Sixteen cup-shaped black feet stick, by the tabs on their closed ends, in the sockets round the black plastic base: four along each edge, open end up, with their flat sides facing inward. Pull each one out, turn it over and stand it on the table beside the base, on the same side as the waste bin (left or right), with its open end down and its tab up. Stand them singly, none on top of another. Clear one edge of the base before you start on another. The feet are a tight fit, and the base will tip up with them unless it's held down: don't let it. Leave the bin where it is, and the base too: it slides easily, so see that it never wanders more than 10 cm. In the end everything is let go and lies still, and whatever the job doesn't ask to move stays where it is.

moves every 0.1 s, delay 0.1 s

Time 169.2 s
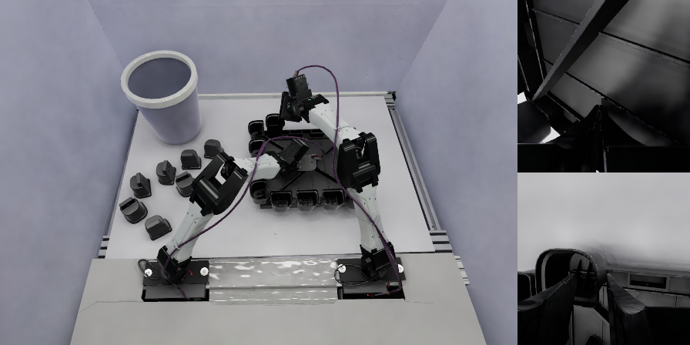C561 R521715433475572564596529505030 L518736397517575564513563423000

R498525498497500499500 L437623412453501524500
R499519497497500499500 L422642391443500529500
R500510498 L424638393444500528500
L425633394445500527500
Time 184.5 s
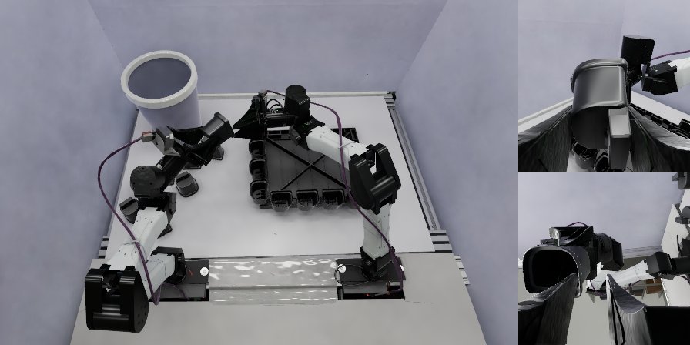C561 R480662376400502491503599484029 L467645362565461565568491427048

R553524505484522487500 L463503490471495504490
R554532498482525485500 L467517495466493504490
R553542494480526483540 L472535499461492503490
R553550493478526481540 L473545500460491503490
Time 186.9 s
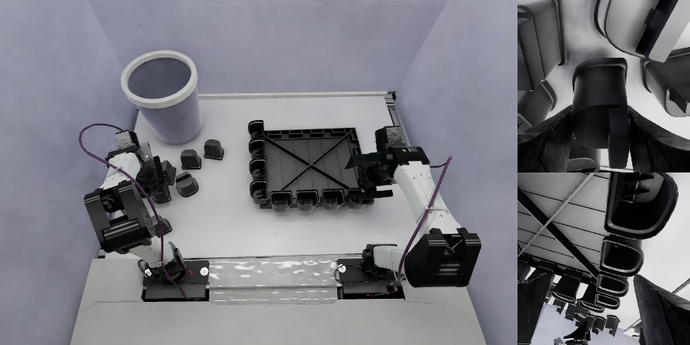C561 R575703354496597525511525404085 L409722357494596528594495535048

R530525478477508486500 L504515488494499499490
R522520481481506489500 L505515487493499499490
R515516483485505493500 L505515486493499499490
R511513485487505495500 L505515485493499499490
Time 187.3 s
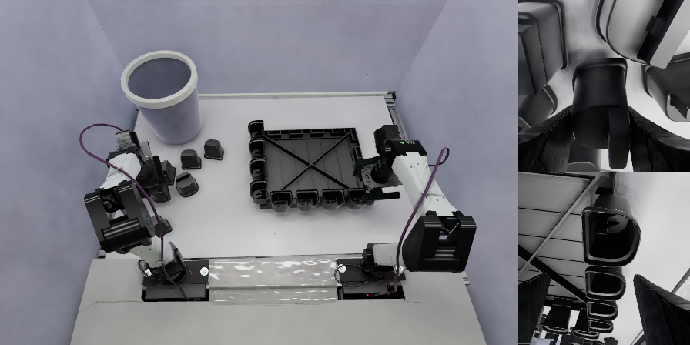C561 R582708352508599512509511401085 L408723358493595529594496535048

R509512486488505496500 L505513486493499498490
R508512486489504496500 L503508491495499499490
R508512486489504497500 L501503496
R508512486489504497500 L501500497
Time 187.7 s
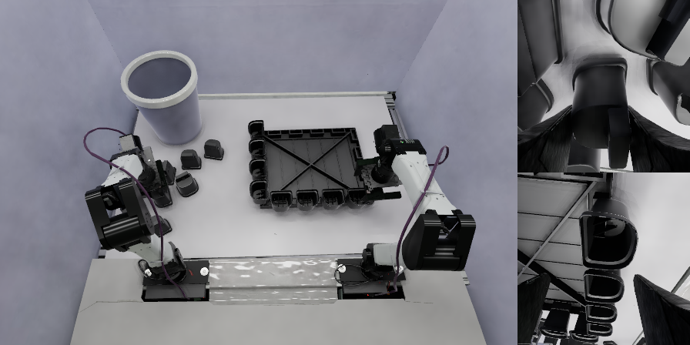C561 R582708351510599511509510401085 L409726355494597524593497536048

R506511488490504498500 L501499497
R505507490493503498500 L501499497
R503503494496502499500 L501499498
R502501496
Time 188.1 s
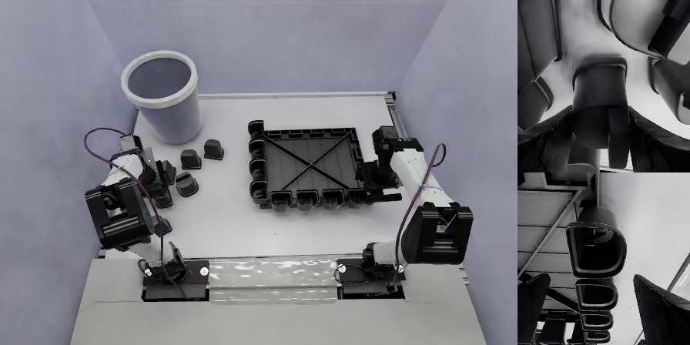C561 R584710349512599503506502400085 L409726355494597523593497536048

hold
hold
hold
hold
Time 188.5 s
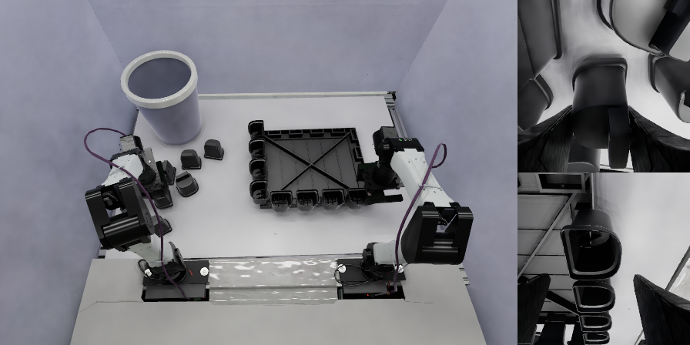C561 R584710348513599501505501400085 L410726354494597522593497536048

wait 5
L499503501
L499508501
L499507501501500500519
L499506501501500500519
L501502498499500499518
R499501500 L501499496498500499500
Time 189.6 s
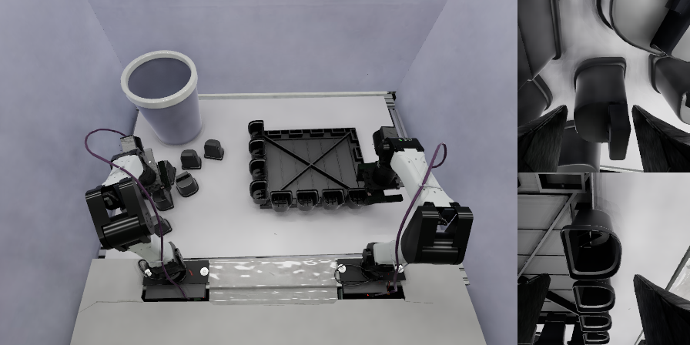C561 R584710348513599501505501400085 L410727354494597522593497536065

L503484492497501499500
L504470488496501498500
L511448494499505500500
L517431501504508501500
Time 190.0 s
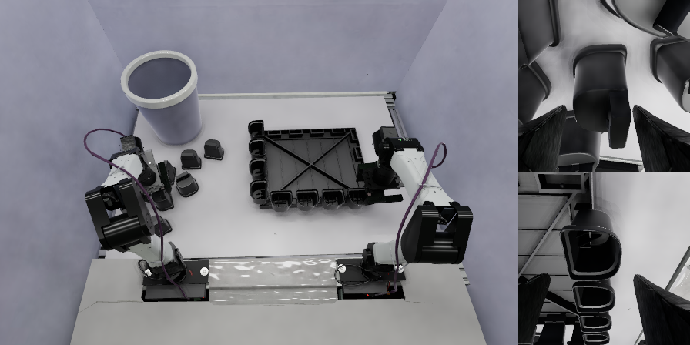C561 R584711348513599501505500400085 L411724351496598518593497536066

L537429509508515502500
L553435510508519502500
L569451510507521502460
L575462512506521501460
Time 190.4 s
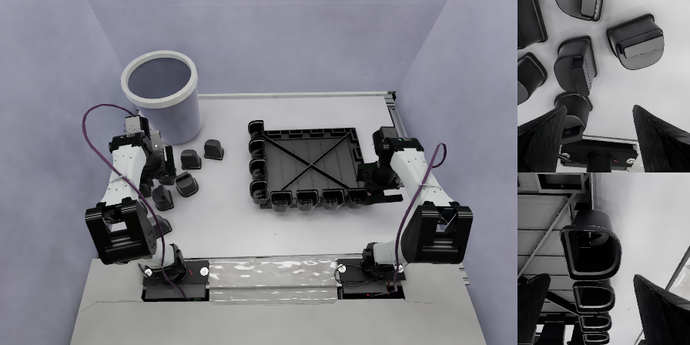C561 R584711348513599501505500400085 L423703357497596529598497519060

L578472514507520501460
L579476517508519500472
L581484520509518500477
L582492523508517499493
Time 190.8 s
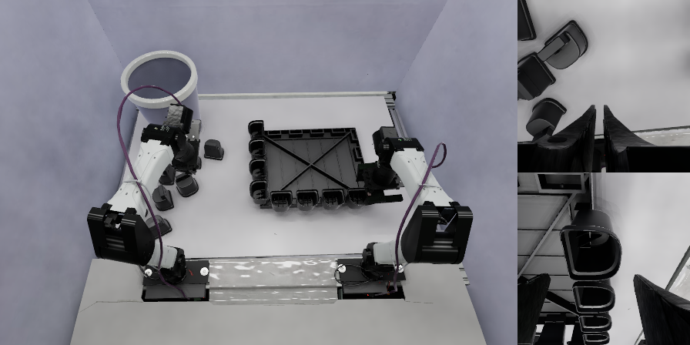C561 R584711348513599501505500400085 L450694360506593535599497490004

L583500525508517499500
L585502529510517498500
L588505530511517496500
L590507531512517495500
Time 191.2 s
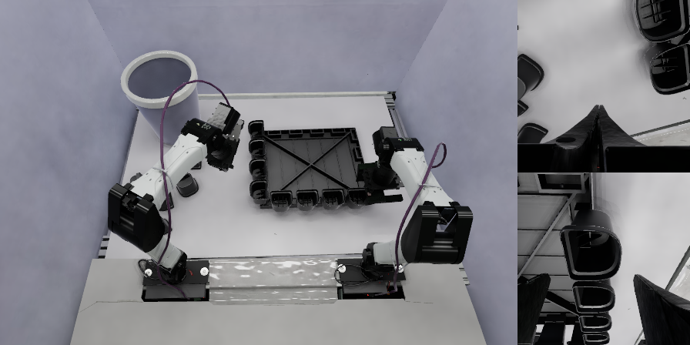C561 R584711348513599501505500400085 L476696363514592535594499467000

L590510531512516494500
L590513531512516494500
L590517530511517494500
L590520528511518494500
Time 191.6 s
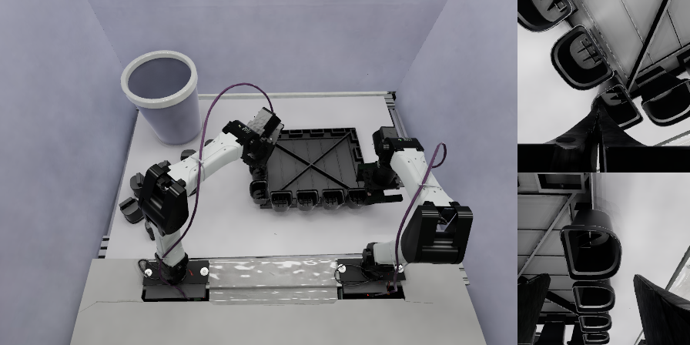C561 R584711348513599501505500400085 L503702368523590537586498449000

L589523527511519493500
L589526525510520493500
L587529524510520492500
L585530524510521491500
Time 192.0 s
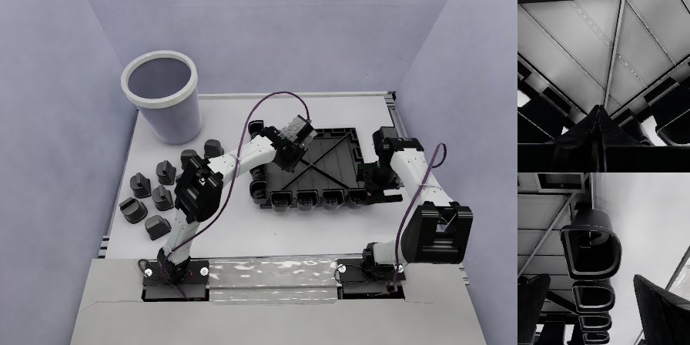C561 R584711348513599501505500400085 L525711373530588537577500436000

L566531520508517492500
L549529517506513493500
L529519513504508494500
L519509512504505494500
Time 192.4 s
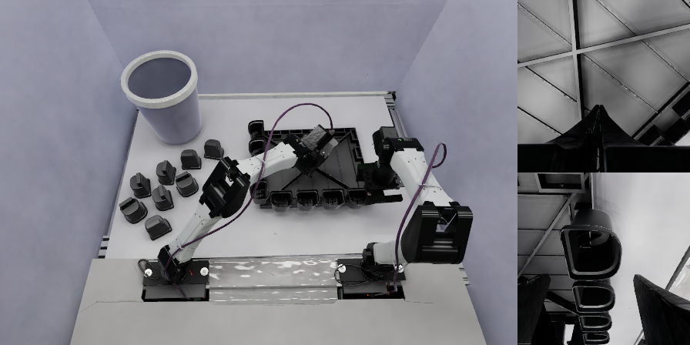C561 R584711348513599501505500400085 L545726377539586534566501424000

L515498511504504494500
L514494511504503494500
L511495509503503495500
L511495509503502495500
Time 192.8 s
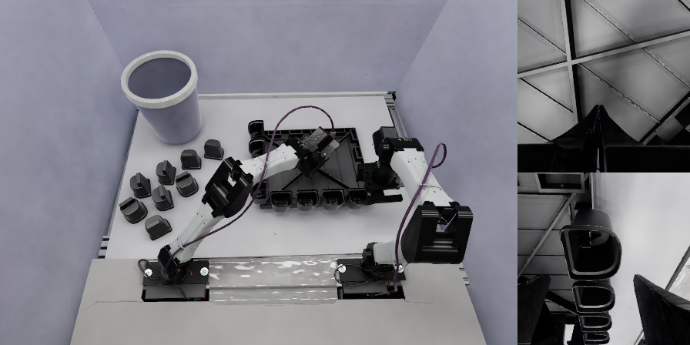C561 R584711348513599501505500400085 L546728378540585534564501423000

L511496509503502495500
L511496509503502495500
L510496508503502496500
L507498506502502497500
L503499503
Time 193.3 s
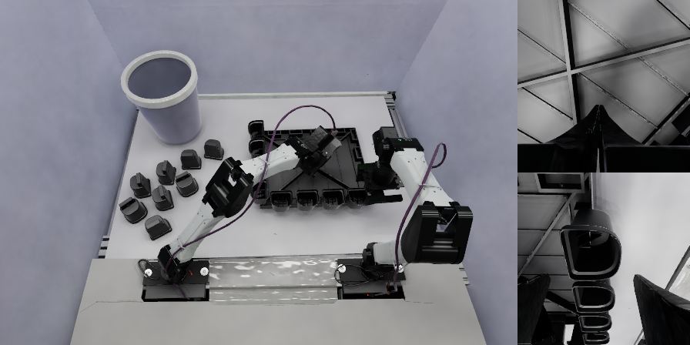C561 R584711348513599501505500400085 L548727379543583535563500423000

hold
hold
L498501500
L498502500
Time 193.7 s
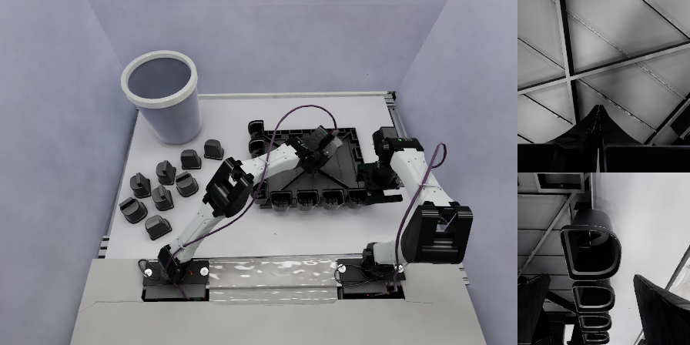C561 R584711348513599501505500400085 L550727380545582536562500421000

L498502500
L498502500
L498501500
L498501500
L498502500
L498501500
L498501500
L498501500
L498501500
L499501499
hold
L499501499
R500509500 L500509499
R501518500 L501517499
R501525501 L501522500
R502525506 L501526500
R502523510504500500500 L499525498499499501500
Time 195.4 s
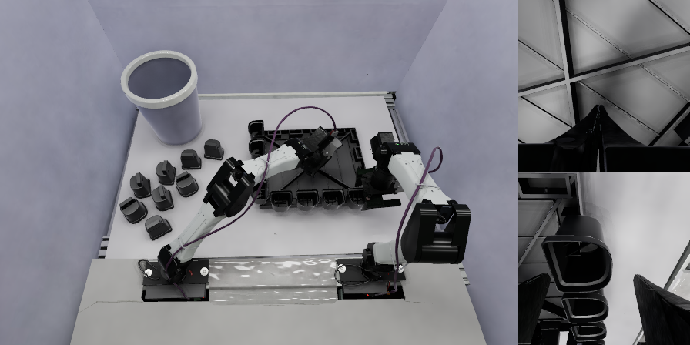C561 R584716345513599497505497400085 L550730380544582535562500422000

R502522511505500500500 L499521498
R502515511505500500500 L497518497499499502500
R502508511505500500500 L496517496499499502500
R501501511504500500500 L494518495498499503500
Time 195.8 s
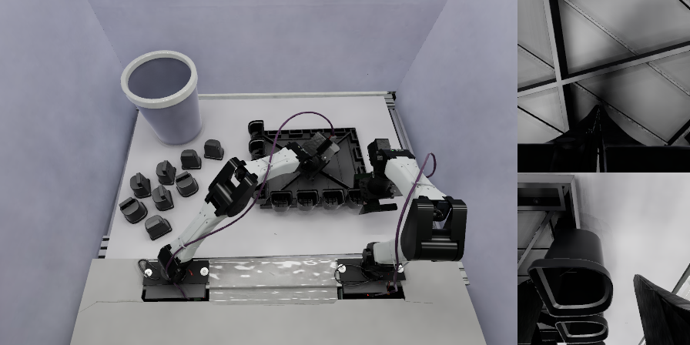C561 R585722345513599498505497400085 L549735379543584534562500422000

R501499509504500500500 L492521493497499504500
R501498507503500500460 L489525491496499506500
R501498507502500500460 L487530489495499507500
R501497506502500500460 L483536486493499509500
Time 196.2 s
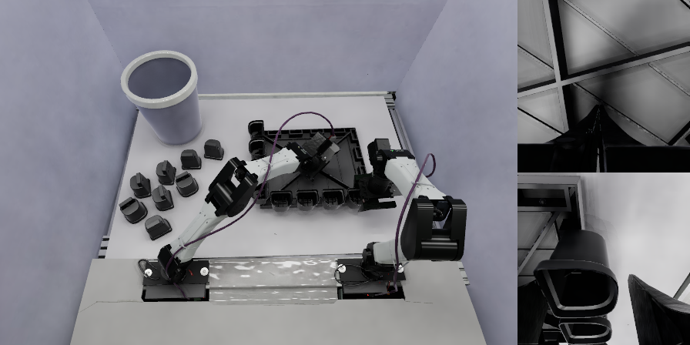C561 R585723347513599500505499400067 L549735379543584534562500422000

R501497504501500500460 L480542483492500511500
R501497504501500500460 L458572467484499521500
R501497504501500500460 L436601450477499531500
R501493508503500500490 L415621435470499540500
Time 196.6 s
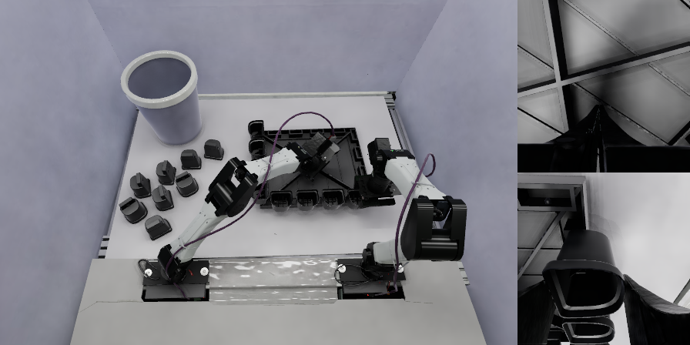C561 R585723347513599501505500400060 L549735379543584534562500422000

R500490511505500500490 L394640419464499549500
R499485515507500501490 L397636421465500547500
R499480519510500501490 L398630422465500546500
R498473521511500501490 L399630422465500546500
R498466523513500502490 L399630422465499546500
R498458523513500502490 L399630422465499546500
R498451522513500502490 L398630422465499546500
R498455522513500501490 L398630422466499546500
R498462520513500501490 L398630422466499546500
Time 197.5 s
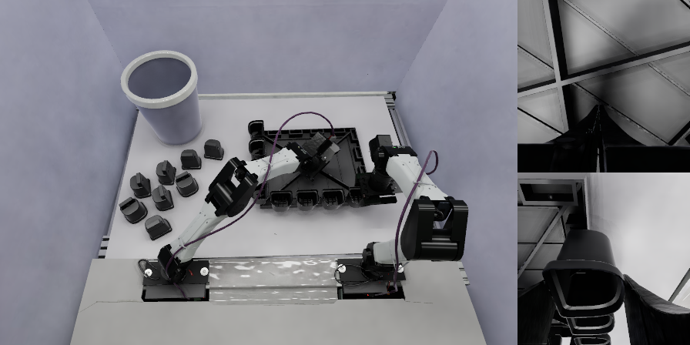C561 R584717349512599503505502400060 L549735379543584534562500422000

R499480508507500501490 L398630422465499546500
R499492501 L399630422465500546500
R499493501 L399630422465500546500
R500493503 L398630422466499546500
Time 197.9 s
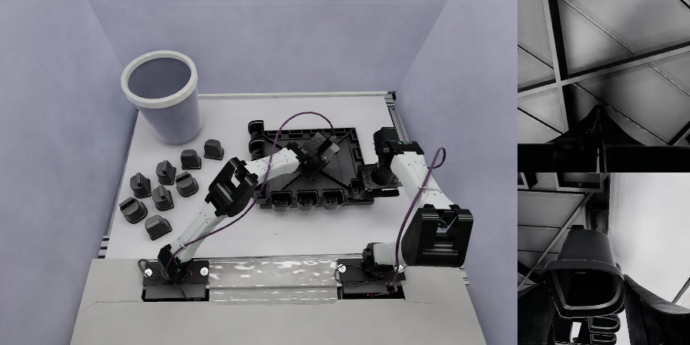C561 R584712352511599509505508400060 L549735379543584534562500422000

R500493504503500500490 L398630422465499546500
R501494504503500500490 L398630422465499546500
R501495504503500500490 L398630422465500546500
R500497502 L398630422466499546500
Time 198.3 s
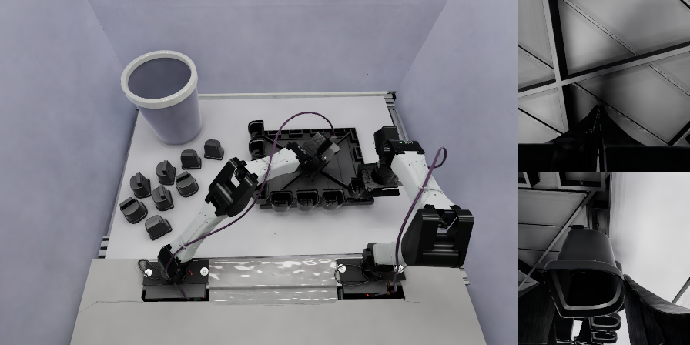C561 R584711352511599510505509401060 L549735379543584534562500422000

R500498502 L398630422466499546500
L398630422465499546500
L399630422465500546500
L399630422465500546500
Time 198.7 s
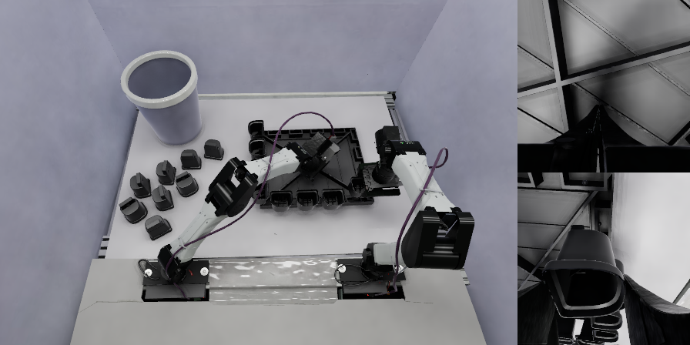C561 R584710353511599511505511401060 L549735379543584534562500422000

L398630422466499546500
R500497498499499500490 L417612436471499538500
R499494495498499500490 L436595450477499531500
R498477498499497503490 L454572464484499522500
R497463500500495506490 L472549478490499514500
R497441509507491512490 L486525488495499507500
R497430515512489517490 L499498498500500500500
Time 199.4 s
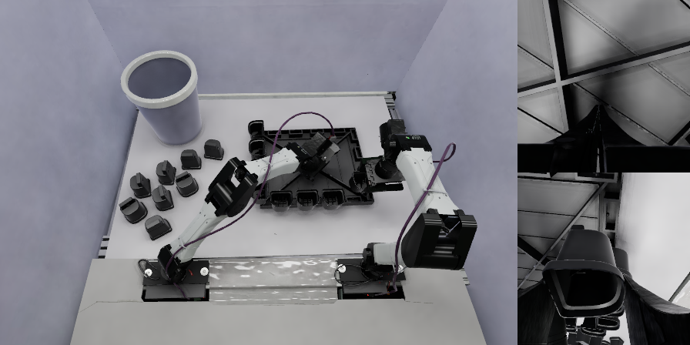C561 R584701355507598516507515401060 L549735379543583534562500422000

R492425516517485523490 L495484496
R485425516521481527490 L492470496500500500500
R475433513523475531490 L488448501501500494500
R468438512526472533490 L484427505503501488500
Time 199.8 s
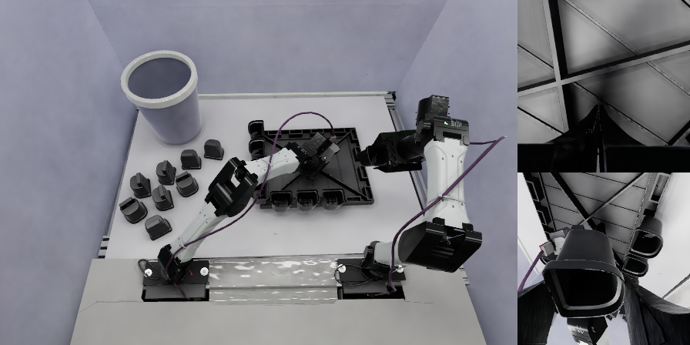C561 R585675363488592538511540409060 L548735379543584534562500422000

R458447507528468535490 L480411505505501477540
R451452504530466535490 L478406501507502469540
R443462497531464535490 L478412491508504462540
R439470493532464534490 L483420484508506458540
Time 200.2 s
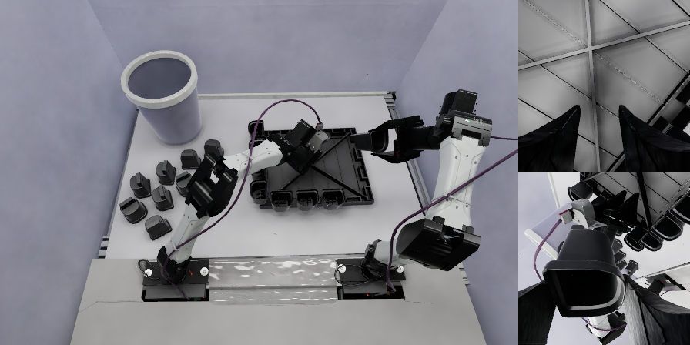C561 R578661364456574551515562423060 L540721379550579534563493423038

R434484485530465531490 L484426474509508456540
R431489480530465528490 L485426469510510454529
R432494476527468524490 L482423463512512454508
R439497476523472522490 L481420459514514454500
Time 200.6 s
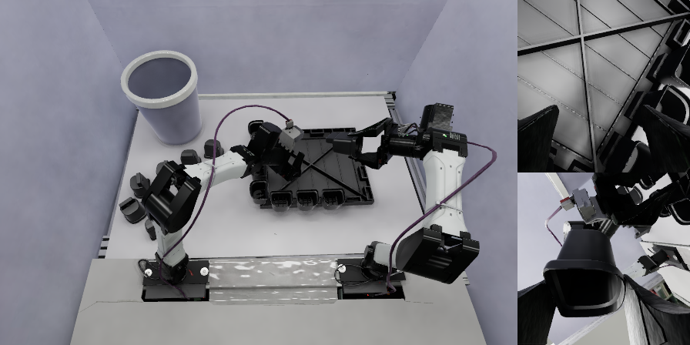C561 R558659359421542544515583447060 L527706371576554535555474421084

R448501478519477519490 L479420453516516455500
R453503478517479517490 L476423447518518458500
R455504478516481515490 L474429441519520461500
R456505477516483514490 L471433437520520465500
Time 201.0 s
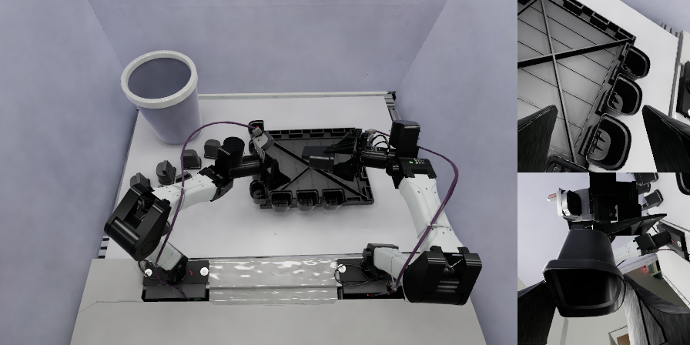C561 R541663351407523530511592462060 L518691358593520531536465414085

R455509475515484512490 L472441437520519470500
R455513474514486512490 L472449437520518474500
R458517475511489509490 L479461449517514480500
R461522477507492507490 L484472460513511486500
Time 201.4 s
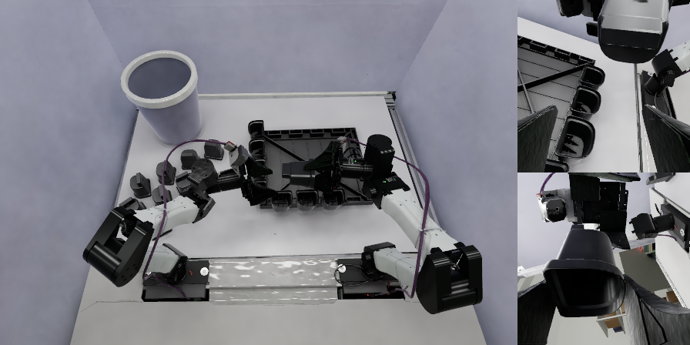C561 R527669341402511513507596473060 L510679342598491517514472405085

R471519485504496505490 L490481474509507491500
R480516490502499503490 L493487483505504494500
R490509497501501503490 L497492489503502496500
R495505500501502502490 L501495492501501498500
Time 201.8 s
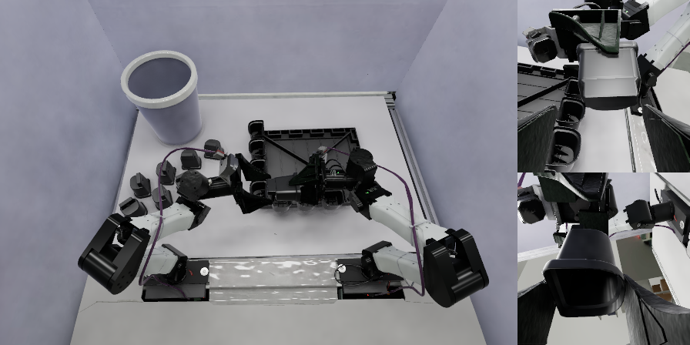C561 R518674334400508505506597476060 L508674335598481508504479402085

R497505501 L507495493
R498507500 L512495495
R498507499 L517493497
R498507498 L519492502
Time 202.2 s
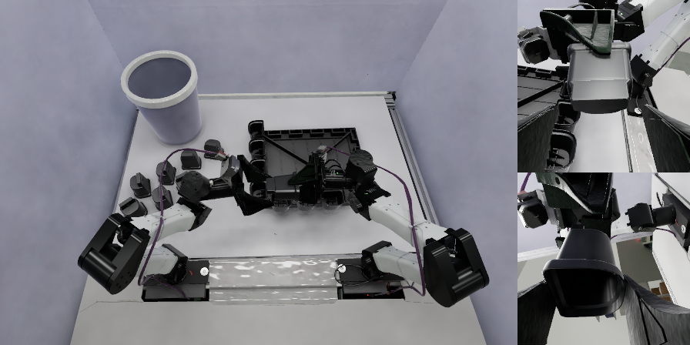C561 R518674335400507507505597477060 L509673333598481506502479402085

R498506499 L517491505501497498500
R499504499 L514492506501497498500
R499501500 L509494505501496498500
L506493505501497498500
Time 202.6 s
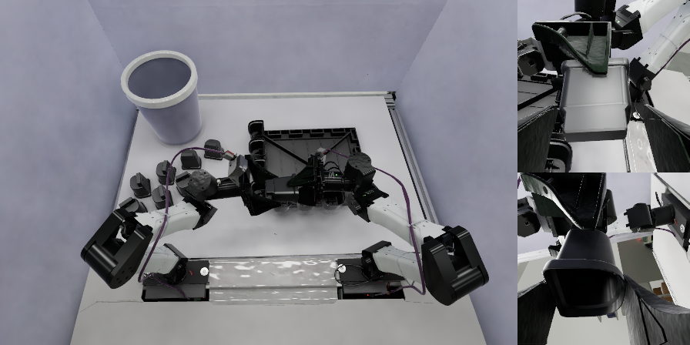C561 R517675334400507507505597476060 L514673333598481505501479402085

L503493503502497498500
L503493503502497499500
L502493503502498499500
L502493502502498499500
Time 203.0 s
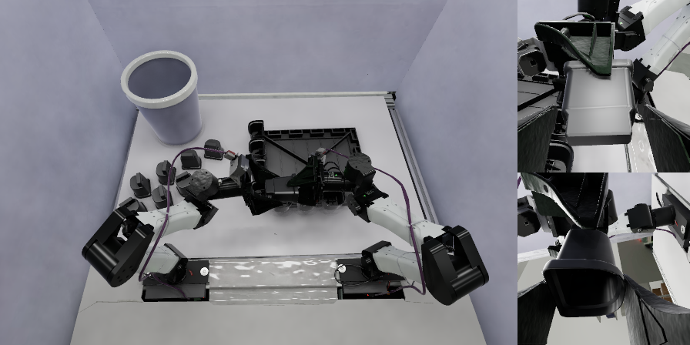C561 R517675334400506507504597477060 L515673334598481506502479402085

L502492502502498498500
L501494500
L500495500
L499496500
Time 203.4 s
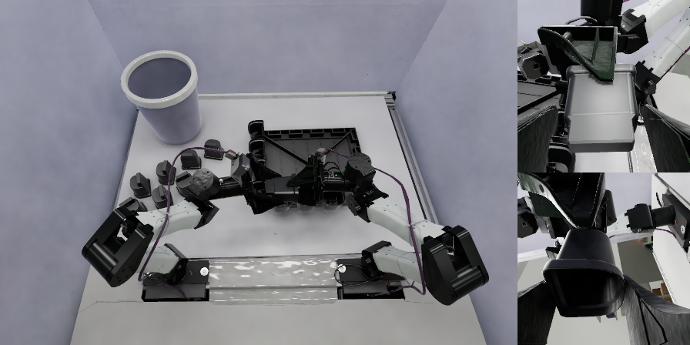C561 R517675334400506507504597477060 L515672334598480508504479402085

L499497499
L499498499
hold
hold
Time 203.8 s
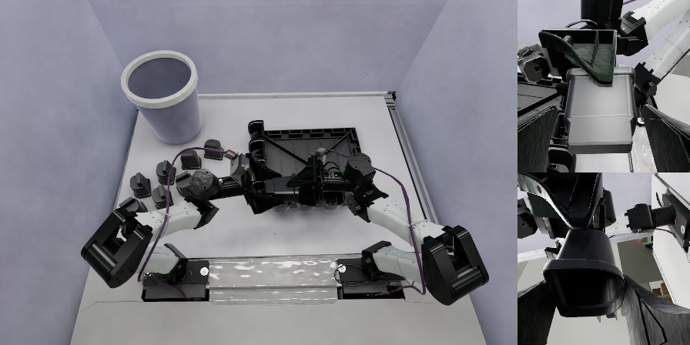C561 R517675334400506507504597477060 L515671334598480508504480402085

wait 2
L500497500
L500494500
L500494500500501500460
L501497500500501500460
L501501500499501501460
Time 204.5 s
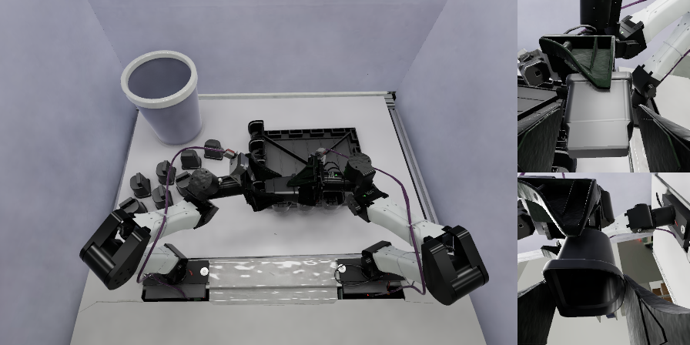C561 R517675334400506507504597477060 L515669334597479508504481402068

L500503500499501501460
L500503500499500501460
L500503500499501501460
R501500500500500500527 L501503499
